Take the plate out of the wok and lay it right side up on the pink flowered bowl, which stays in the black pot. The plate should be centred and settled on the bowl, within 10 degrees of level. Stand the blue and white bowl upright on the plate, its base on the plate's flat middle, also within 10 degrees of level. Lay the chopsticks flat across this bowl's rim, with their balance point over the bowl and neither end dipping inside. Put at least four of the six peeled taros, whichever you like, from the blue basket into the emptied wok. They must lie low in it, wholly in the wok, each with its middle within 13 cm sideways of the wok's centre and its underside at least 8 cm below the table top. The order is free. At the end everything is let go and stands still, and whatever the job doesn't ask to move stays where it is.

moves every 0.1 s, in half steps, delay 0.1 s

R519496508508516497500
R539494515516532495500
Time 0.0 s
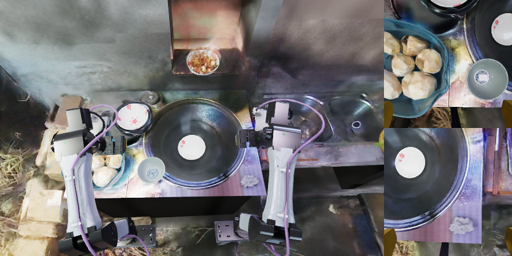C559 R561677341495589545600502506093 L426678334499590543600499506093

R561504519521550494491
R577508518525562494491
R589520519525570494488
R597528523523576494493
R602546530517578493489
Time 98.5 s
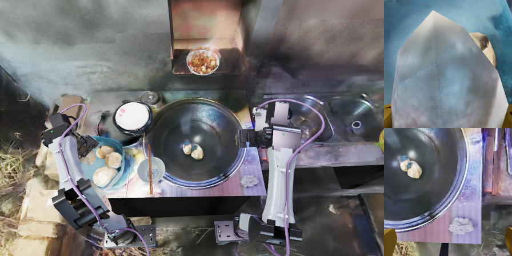C559 R561677341496589545600502505093 L393706338487597518558493581069

L499486512506502502490
L499488510506502502490
L499488510
L499488510
L499488508
L499488508
L499488508
L499488508
L499488508
L499488508
L500488506
L500488506
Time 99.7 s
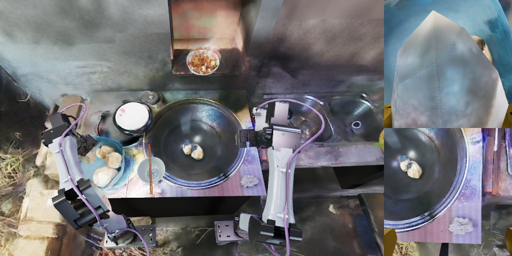C559 R561677341496589545600502505093 L393706339486597520558492581069

L500488506
L500488506
L500488506
L500488506
L498490504
L498492502
L500494500
L500494500
L500494500
L500494500
L500494500
L500496500
L500496500
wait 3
L525484508506500500490
L551472518512500501490
L590468531516508501490
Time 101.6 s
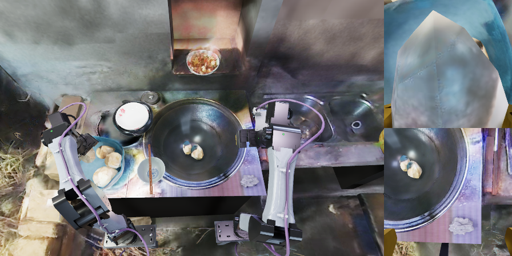C559 R561677341496589545600502505093 L394705340486597521559491580069

L617468539518514499490
L637482545514520499490
L645502545508522497490
L648516557504522496490
L645520567502522496490
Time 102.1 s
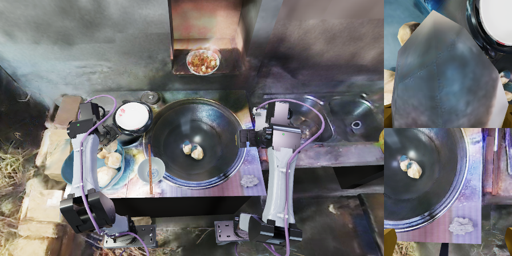C559 R561677341496589545600502505093 L420698350491594534574483565069

L641518571504522498490
L637516577506522500490
L638510579510522501490
L642504581514522501490
L644514585516522501490
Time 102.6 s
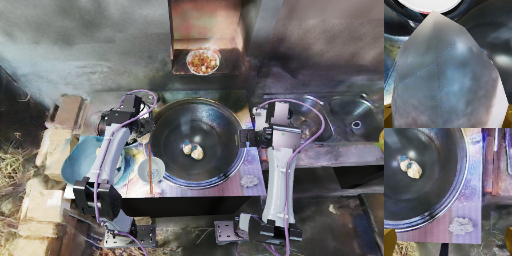C559 R561677341496589545600502505093 L453700363503593537588479544069

L646526587516522501490
L644546587514522501490
L640558591514524501490
L634576590514522499490
L628588590514522499490
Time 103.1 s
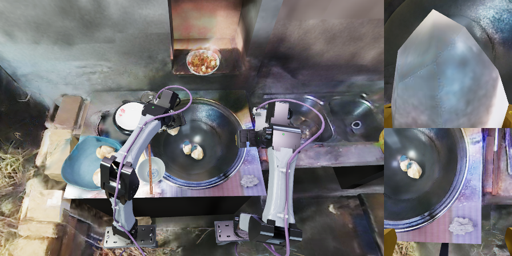C559 R561677341496589545600502505093 L485707377514590541595476522069

L618606585514520499490
L612618583514520497490
L600630578512518497490
L591638575510516497490
L577646572510512497490
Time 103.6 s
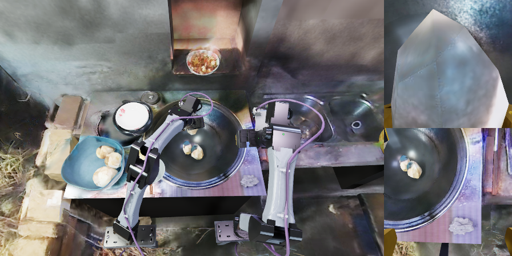C559 R561677341496589545600502505093 L506730390519589541597476508069

L569652565508510497490
L556656554506508496490
L549656548506506498490
L539636539506504498490
L532616532506504496490
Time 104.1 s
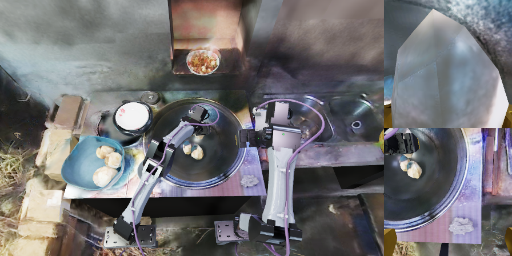C559 R561677341496589545600502505093 L515762399521590539597476503069

L524586526508502497490
L520566522508502497490
L515558515506502496490
L511560509
L504562494500502502490
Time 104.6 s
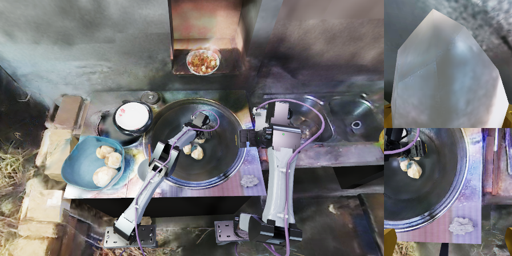C559 R561677341496589545600502505093 L518777402522589540597475502069

L497562484496502504490
L497550484496502504490
L499540488
L499536488
L499536488
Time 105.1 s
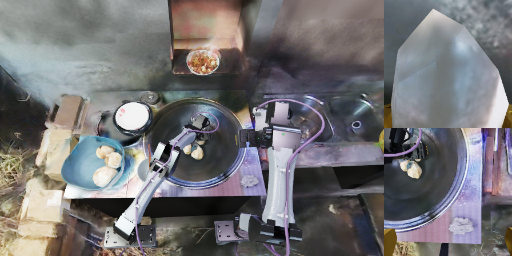C559 R561677341496589545600502505093 L518780402522589539597476502069

L499536488
L499538488
L499538486
L499536486
L497538484
L497536486
L497536486
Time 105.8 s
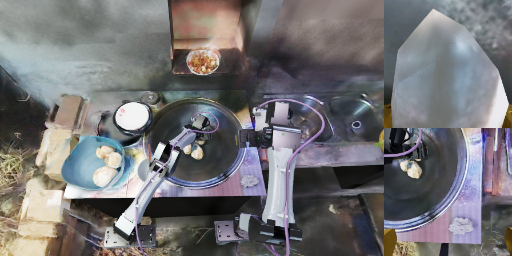C559 R561677341496589545600502505093 L518781402522589540597475501069

L497534486
L497534486
L497534486
L497536486
L497534486496500504518
L497532486496500504518
L497528488496500504516
L497528486494500504500
L495528484494500504500
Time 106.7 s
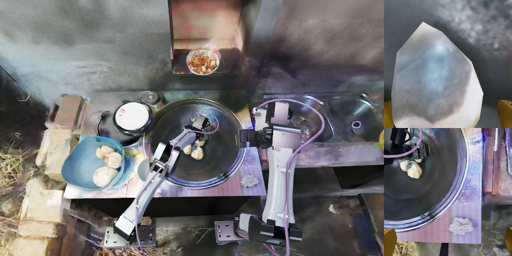C559 R561677341496589545600502505093 L518781402522589541597475501086

L495528484494500504500
L495480482498500500500
L494430479504500498500
L481398462502500500500
L481354464506498498500
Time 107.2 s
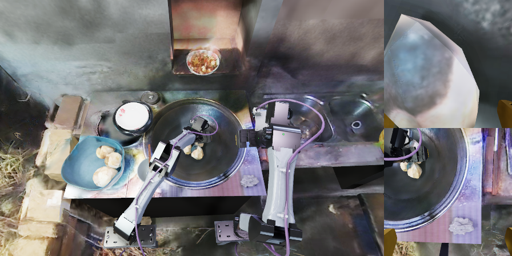C559 R561677341496589545600502505093 L515783398520591537597478502086

L471336462504498500500
L456354445498496506500
L436372425489496511500
L419386408483494517500
L409380405481494517500
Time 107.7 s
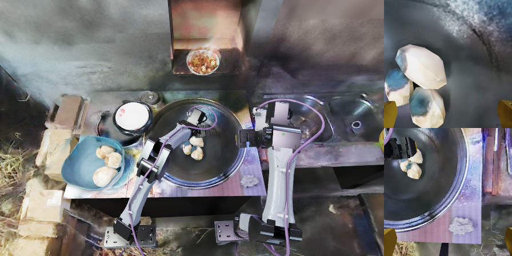C559 R561677341496589545600502505093 L512752392523588543597474501086

L407368407485492515500
L397368406483492509500
L387378401481494507500
L374398396478494502500
L368416390476494500500
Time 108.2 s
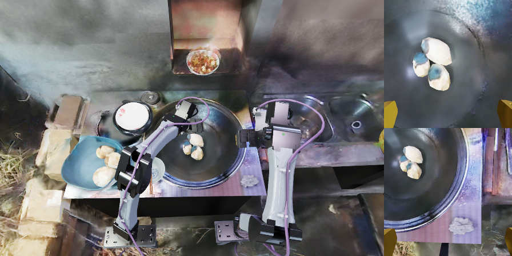C559 R561677341496589545600502505093 L499721380522587544596474503086

L358438385472494498500
L356450383472494496500
L352470384471494492500
L353486382471496490500
L352506384469496486500
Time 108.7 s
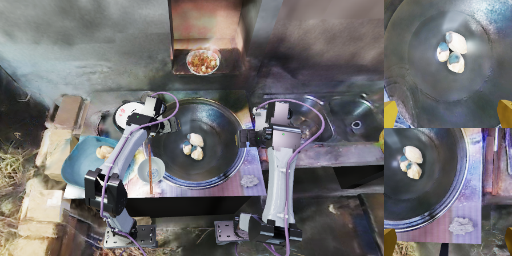C559 R561677341496589545600502505093 L471703367524587543594468511086

L356518385469496484500
L360528385467496481500
L368532386467498479500
L369536400468496475505
L370538412468492473505
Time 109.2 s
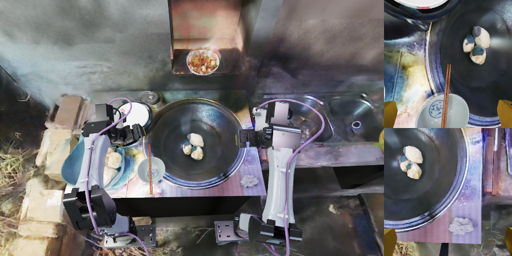C559 R561677341496589545600502505093 L437703354526588539589462525087

L390538419470494474500
L409534429470496472500
L439528431472500472500
L455522434474502472500
L462534441470502472500
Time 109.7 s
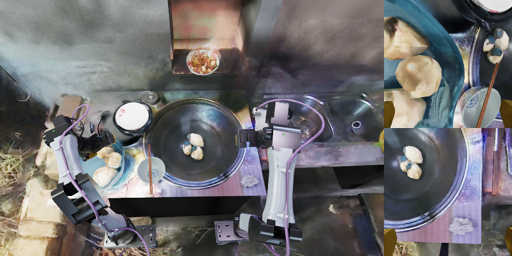C559 R561677341496589545600502505093 L409708346529589534583459538090

L464544447466500469500
L487554457462502471500
L511558461460506473500
L529544466470506476500
L532532472482504479500
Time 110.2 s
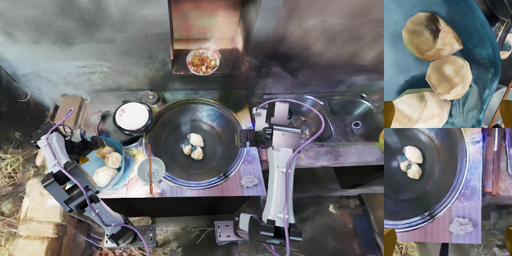C559 R561677341496589545600502505093 L398717344536590524579457543090

L532516472485502481500
L532514472485502481500
L532512472485500481500
L532512472485500481500
L532512472485500481500
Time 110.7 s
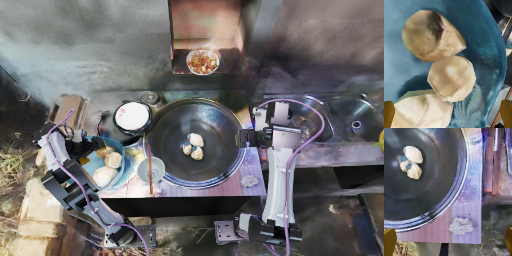C559 R561677341496589545600502505093 L399718344537590523580456542090

L532512472485500481500
L532512472485500481500
L532512472485500481500
L532512472485500481500
L530512472485500483500
L528510474485500485500
L522506480487500487500
L517502483489500489500
L517502483491500491500
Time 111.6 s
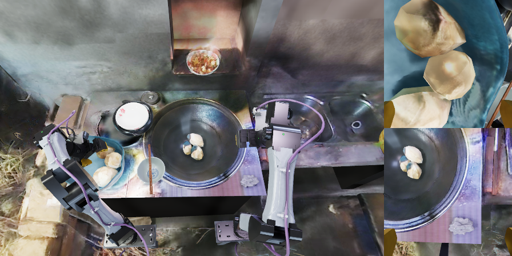C559 R561677341496589545600502505093 L400720342541589521578454543090

L515500485491500491500
L515498485492500493500
L515498485492500493500
L515498485493500491500
L515498485493500491500
L515498485492500493500
L515498485490500493500
L515498485490500493500
L515498485490500493500
L515498485490500493500
L516514497494494494500
L517530511498488496500
L521548516500488498500
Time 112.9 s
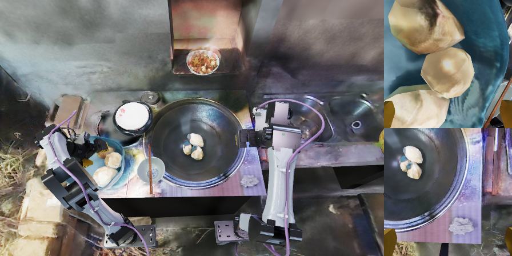C559 R561677341496589545600502505093 L402721341543588518577453544090

L518552523506490500500
L516550527508492503500
L516548529508492505500
L516544525506492504500
L519544517502492500500
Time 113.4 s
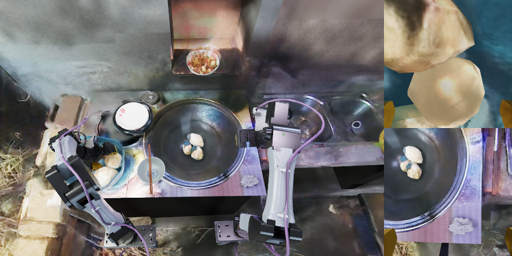C559 R561677341496589545600502505093 L408732343544588519575452545090

L522540506496494498495
L526538498492494493495
L523528494492496493500
L519522491492498493500
L515516489492498493500
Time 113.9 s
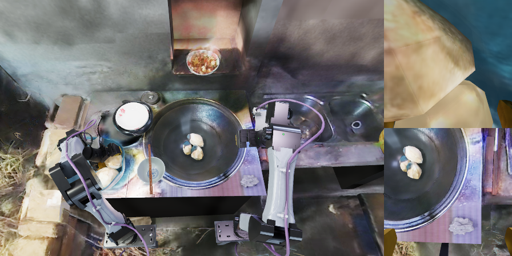C559 R561677341496589545600502505093 L410737346543588520577453543086

L513514489492496493500
L513514487492496493500
L513514487492496493500
L513512489492496493500
L513512487492496493500
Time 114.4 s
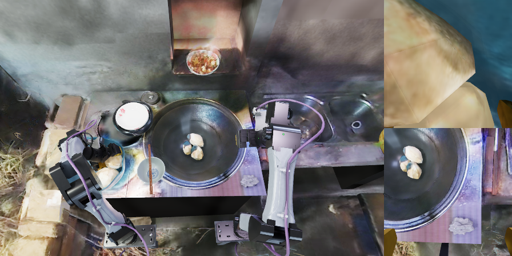C559 R561677341496589545600502505093 L411738346543588520577453543086

L513512487492496493460
L513512487492496493460
L513510489492496493460
L513510489492496493460
L513510489492496493460
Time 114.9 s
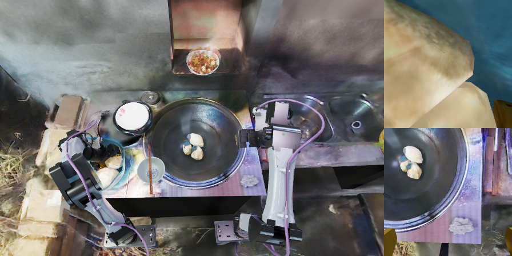C559 R561677341496589545600502505093 L411738346543588520577453543078

L513510489492496493490
L513510489492496493490
L506466476488496499490
L501422464486496505490
L483396465484492521490
L464374469487486537490
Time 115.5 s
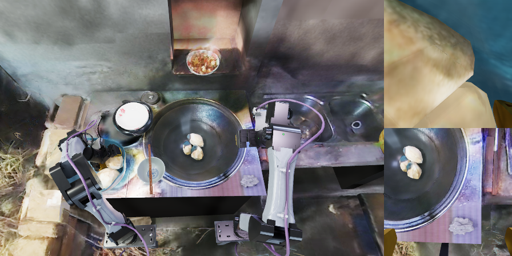C559 R561677341496589545600502505093 L412737344544588517575453547078

L451356482498486556490
L445350490507488569490
L446354500514490573490
L445358508520490576490
L449368512523492572490
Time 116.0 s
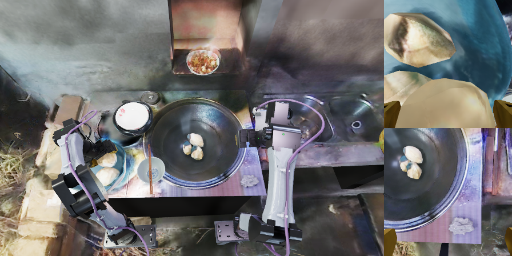C559 R561677341496589545600502505093 L408719341519597514582477552078

L451372516525492568490
L456384519524494556490
L458392521526494548490
L464428525522498532490
L470460528518502521490
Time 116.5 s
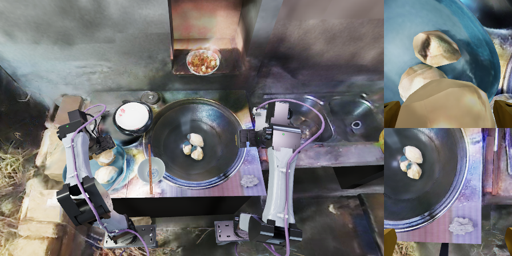C559 R561677341496589545600502505093 L408709342497599516586494551078

L472462530519502517490
L472462528519502517490
L470462526517502519490
L470462526517502519490
L470462526517502519490
L470462526517500519490
L468462526517500519490
L468462526517500519490
L468462526517500519490
L468462526517500519490
L468462526517500519490
L470462526517500517490
L474462524517500515490
L480466521515502511490
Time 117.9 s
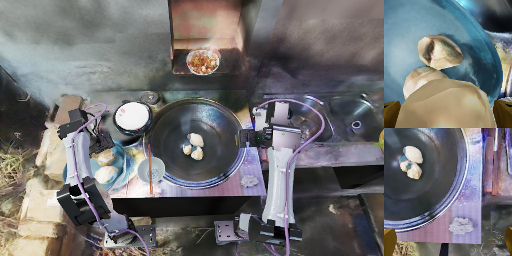C559 R561677341496589545600502505093 L406708343493598517586497551078

L485474515511502509490
L487474513511502509490
L487474513512502507490
L487474513512502507490
L489474513512502507490
L489474513512502507490
L489474513512502507490
L489474513512502507490
L489474513512502507490
L489474513512502507490
L489476511512502507490
L491480507510502507490
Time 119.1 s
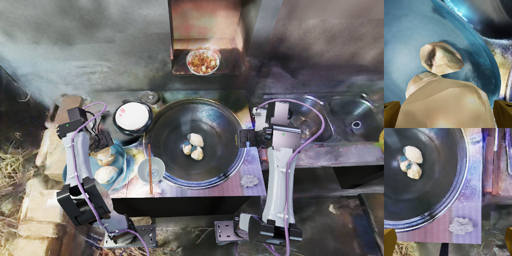C559 R561677341496589545600502505093 L405707344491598520586498551078

L496484502506500504490
L498486500
L498486498
L498486498
L498486498
L498486498
L498486498
L498488498
L500492498
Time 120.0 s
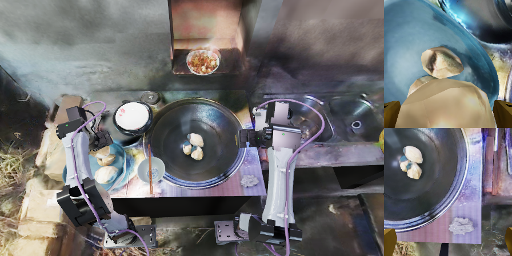C559 R561677341496589545600502505093 L404705345489597523587498550078

hold
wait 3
L518486503506512504490
L535472509511526509490
L563472515513540513490
L585484520513552513490
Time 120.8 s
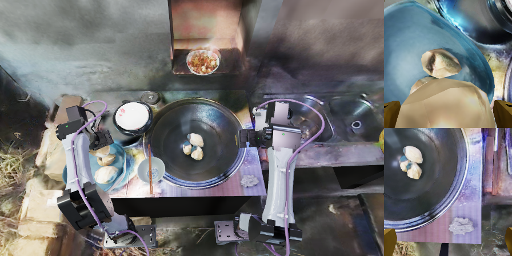C559 R561677341496589545600502505093 L407701346487595528589499545078

L602504524507560513490
L608520524503564514490
L612520529503568514490
L612514531505568516490
L610518536505568516490
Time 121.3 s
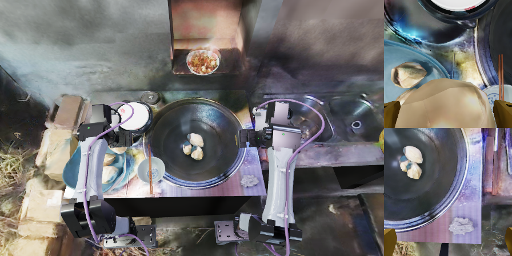C559 R561677341496589545600502505093 L429698350493592538600505506078

L611526541505568518490
L615536545503568518490
L616544551503568518490
L622556557501568518490
L626556562503568518490
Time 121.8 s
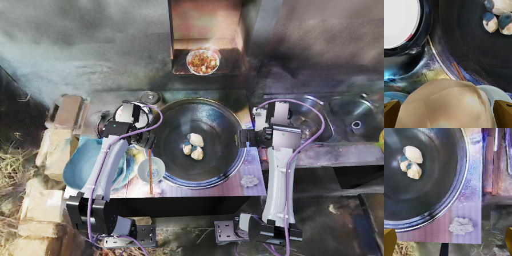C559 R561677341496589545600502505093 L452700356503591542591515462078

L632570562503566516490
L636582560501564512490
L624614556493552510490
L612638551487544509490
L589658543483530507490
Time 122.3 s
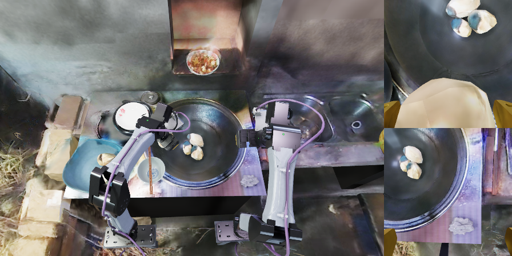C559 R561677341496589545600502505093 L477715364510593536567520429078

L573668538481522507490
L554674534482510505490
L544678533482502503490
L534678525484498501490
L527674516484498501490
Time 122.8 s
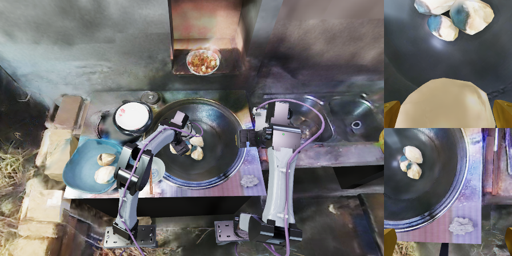C559 R561677341496589545600502505093 L487746370507597523558515420078

L520654504486498499490
L516636497488498499490
L511612491492498497490
L509598487492498497490
L506592476490498499490
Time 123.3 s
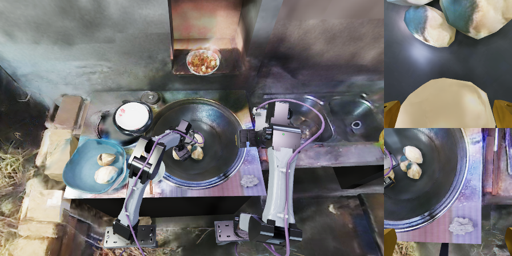C559 R561677341496589545600502505093 L488769372505598518558512420078

L499596464484498501490
L494588453482500503490
L490576447480502504490
L492562449482502503490
L494556451482502503490
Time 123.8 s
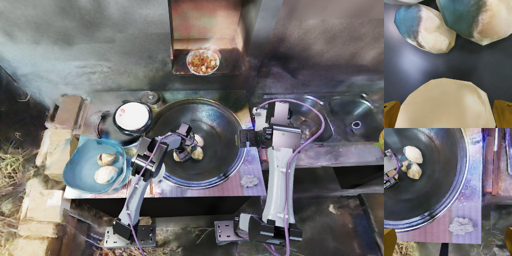C559 R561677341496589545600502505093 L489776373505598519558512420078

L494556451482502503490
L492556451482502503490
L492556451482502503490
L492556451482502503490
L492556451482502503490
L492556449482502503490
L494550453482502503490
L498534468488502501490
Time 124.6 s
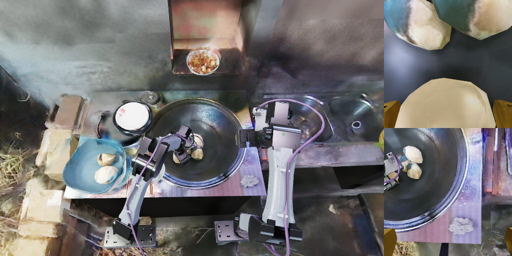C559 R561677341496589545600502505093 L488779370504599516558511419078

L500520478490500501490
L498520478490500501490
L498520478490500501490
L498518478490500501490
L498520478490500501490
L498520478490500501490
L498520478490500501490
L498518478490500501490
L498520478490500501490
L498520478492500501490
L498518480492500501516
L498518478490500501515
L498518478490500501514
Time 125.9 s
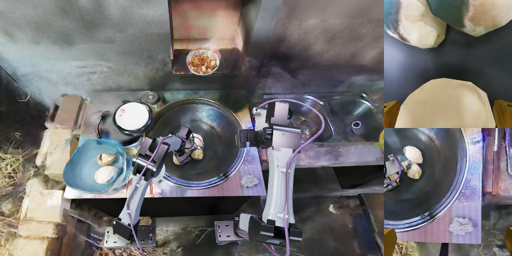C559 R561677341496589545600502505093 L488780369504599515558510419085

L498518480490500501500
L498518480492500501500
L497518482492500501500
L490476467488498503500
L484436453482496505500
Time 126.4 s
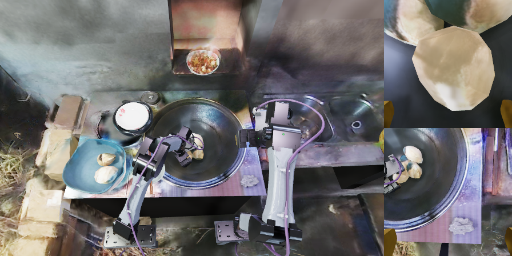C559 R561677341496589545600502505093 L488780369504599515557510419092

L484400453486484499500
L487366459490472493500
L487352465497458486500
L483360463499450484500
L470370452495440482500
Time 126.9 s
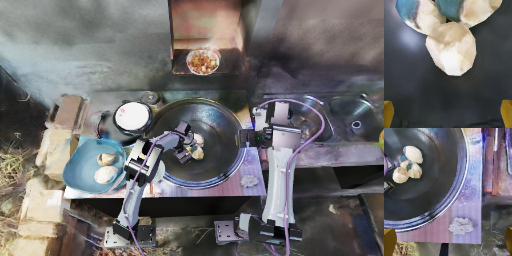C559 R561677341496589545600502505093 L488762366507599516566507425092

L462372447494432479500
L452368448496428478500
L446364450498424478500
L434368449498424478495
L426374448498424480495
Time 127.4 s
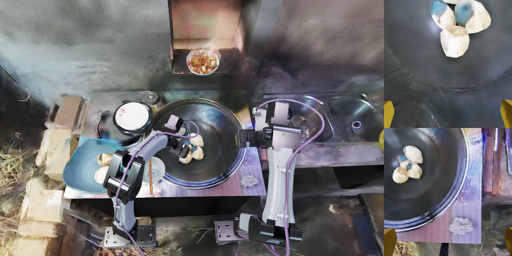C559 R561677341496589545600502505093 L483736361513596525589500455091

L404378449499426484490
L390380449501428488493
L369384454505434492485
L357388459506438494488
L344406464506450500481
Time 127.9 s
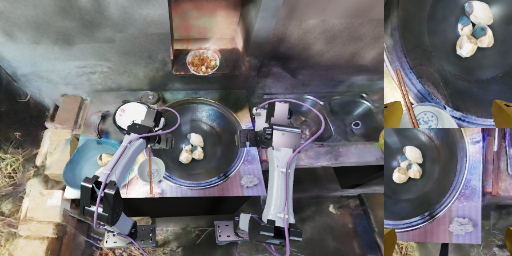C559 R561677341496589545600502505093 L465711356512593536599490494073

L340420466506458506486
L338444466501468510479
L338460466499476512485
L338486472493480512478
L337506478487484511485
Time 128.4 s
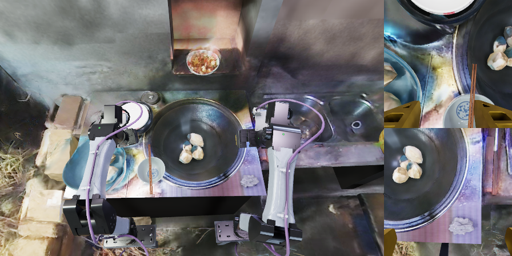C559 R561677341496589545600502505093 L432701352498592540597492524039

L347510484489486511480
L354514491491486509487
L371510502499488512487
L382502519509490515493
L400522524507492513494
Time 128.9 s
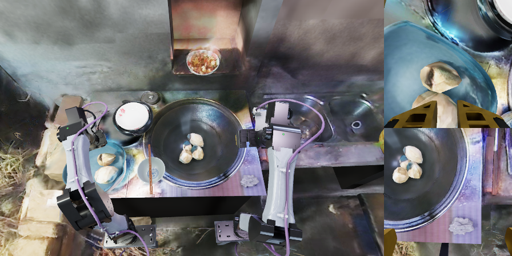C559 R561677341496589545600502505093 L402705349487594533592499539011

L406542523503490510500
L420564518499490508500
L431576515498490506500
L447588512496490504495
L457594513494490502495
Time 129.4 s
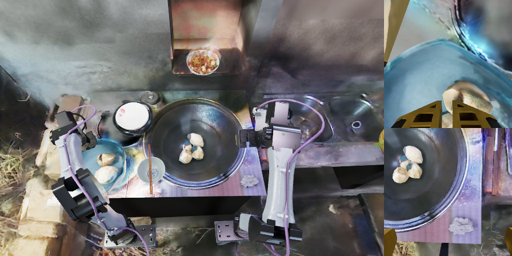C559 R561677341496589545600502505093 L389716352484594531589501545002

L467588510492490499500
L474580504492490499500
L469550516496490502500
L462528527500490504500
L462512529500490504500
